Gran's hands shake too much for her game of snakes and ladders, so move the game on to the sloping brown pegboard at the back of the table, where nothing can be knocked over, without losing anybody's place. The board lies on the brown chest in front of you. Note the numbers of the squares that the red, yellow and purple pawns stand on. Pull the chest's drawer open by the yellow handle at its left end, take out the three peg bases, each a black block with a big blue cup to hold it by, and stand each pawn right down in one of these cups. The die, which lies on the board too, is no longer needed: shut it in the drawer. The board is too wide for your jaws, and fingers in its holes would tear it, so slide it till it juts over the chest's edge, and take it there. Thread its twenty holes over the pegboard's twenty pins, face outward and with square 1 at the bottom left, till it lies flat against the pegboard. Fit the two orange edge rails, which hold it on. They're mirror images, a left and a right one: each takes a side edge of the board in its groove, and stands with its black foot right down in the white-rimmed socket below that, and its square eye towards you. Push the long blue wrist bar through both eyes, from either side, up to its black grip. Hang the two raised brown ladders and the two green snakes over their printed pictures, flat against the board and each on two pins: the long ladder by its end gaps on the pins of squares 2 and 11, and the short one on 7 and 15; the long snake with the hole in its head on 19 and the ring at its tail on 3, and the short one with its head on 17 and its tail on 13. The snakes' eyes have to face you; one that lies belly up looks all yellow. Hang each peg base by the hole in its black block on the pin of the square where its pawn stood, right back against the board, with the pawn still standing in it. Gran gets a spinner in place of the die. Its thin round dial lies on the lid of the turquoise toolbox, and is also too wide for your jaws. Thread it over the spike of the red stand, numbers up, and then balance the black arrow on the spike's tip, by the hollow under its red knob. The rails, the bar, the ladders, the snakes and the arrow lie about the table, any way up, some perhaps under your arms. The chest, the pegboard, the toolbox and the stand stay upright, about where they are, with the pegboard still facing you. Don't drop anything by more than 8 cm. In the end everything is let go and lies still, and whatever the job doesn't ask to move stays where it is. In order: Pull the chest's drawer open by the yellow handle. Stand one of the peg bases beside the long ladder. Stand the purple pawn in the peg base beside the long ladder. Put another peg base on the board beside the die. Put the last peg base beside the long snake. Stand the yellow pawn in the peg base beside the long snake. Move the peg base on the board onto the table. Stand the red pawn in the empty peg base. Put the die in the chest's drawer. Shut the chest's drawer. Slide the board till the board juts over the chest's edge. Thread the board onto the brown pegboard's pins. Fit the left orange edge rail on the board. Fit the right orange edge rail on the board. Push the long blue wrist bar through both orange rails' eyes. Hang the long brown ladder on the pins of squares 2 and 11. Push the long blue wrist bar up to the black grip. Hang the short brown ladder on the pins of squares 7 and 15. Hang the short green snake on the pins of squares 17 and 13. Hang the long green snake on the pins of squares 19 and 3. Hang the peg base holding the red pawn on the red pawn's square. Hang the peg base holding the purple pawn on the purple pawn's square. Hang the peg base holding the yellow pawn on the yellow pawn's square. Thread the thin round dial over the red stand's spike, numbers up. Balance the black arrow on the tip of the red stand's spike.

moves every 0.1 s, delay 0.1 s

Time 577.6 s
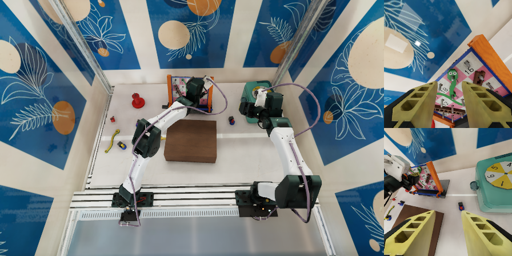C560 R563684391467555576592535515043 L505688437510531594567568470041

L466478482497499501500
L460486486494499502500
L469503493493499503500
L465518497490499505500
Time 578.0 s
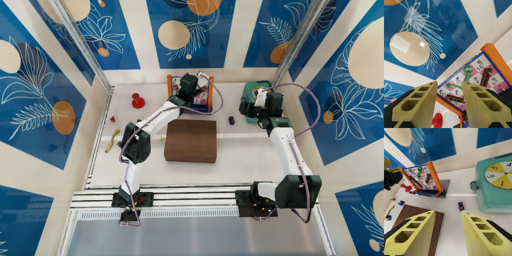C560 R563684391467555576592535515043 L496674431509527596570567474041

L463527497487500506500
L458528495486500506500
L466522495488501505500
L466518494489501504500
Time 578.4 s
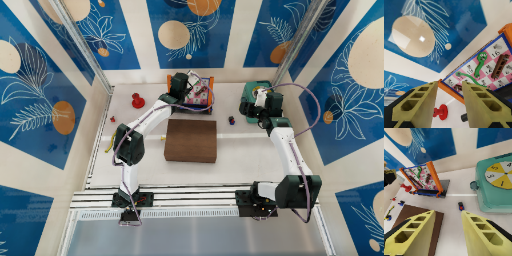C560 R563684391467555576592535515043 L486675431504532595569567474041

L466519493488502503500
L460524492487501504500
L467524494488501504500
L467525493487501504500
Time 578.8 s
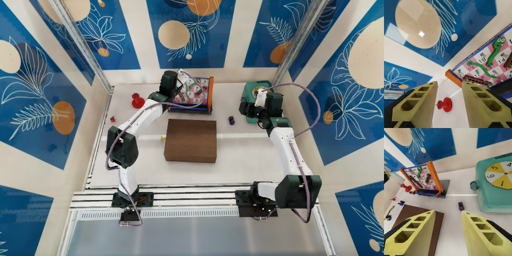C560 R563684391467555576592535515043 L471675430500537593570566473041

L468527491487502503500
L462529489485501503500
L468526490487501503500
L468526490487501502500
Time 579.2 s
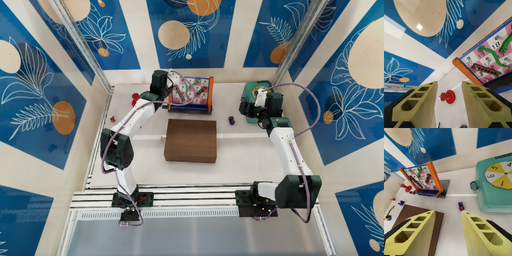C560 R563684391467555576592535515043 L460676429497543590571564472041

L468529487486502502500
L462532485485501502500
L469529488486501502500
L470529486486501501500
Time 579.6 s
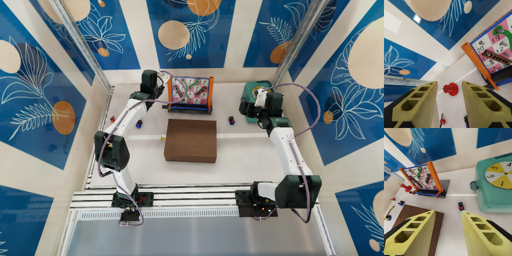C560 R563684391467555576592535515043 L448679427493548587572563471041

L471530484486501500500
L464532482485501499500
L470529484486501500500
L471530483486501499500
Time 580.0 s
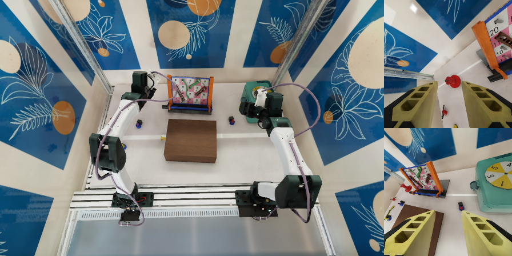C560 R563684391467555576592535515043 L436682425490554583574560470041

L473533481485501498500
L468536478483501497500
L473532481485501498500
L474532479485501497500
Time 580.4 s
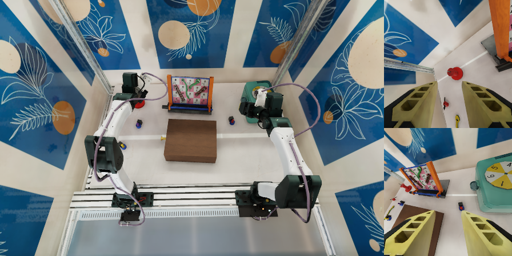C560 R563684391467555576592535515043 L427685422488559580577557469041

L475534477485501496500
L471537474484500495500
L475533477485500496500
L478534476485500495500
